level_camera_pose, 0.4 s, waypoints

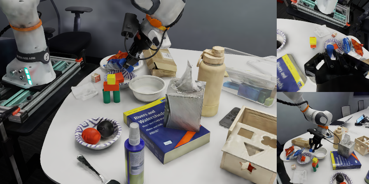R -48 434 943, -53 82 22, 7 -21 98, 29. Camera 577, 0 52 86, 100 0 0
R488609486447582522507479598029

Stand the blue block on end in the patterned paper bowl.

R482618497432558545552495585000
